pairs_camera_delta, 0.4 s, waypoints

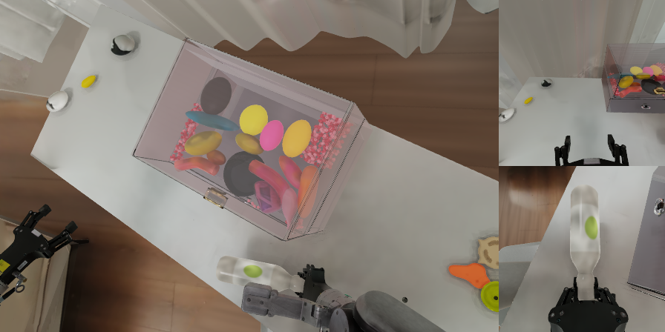R 103 229 782, -21 3 98, 15 -99 6, 25. L -373 105 786, 53 -67 52, 84 38 -38, 69. Camera 847, -37 -11 -92

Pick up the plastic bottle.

R: position x=-6 y=-6 z=+3 rotation rx=-0.4 ry=-0.7 rz=-1.8 grip=-25
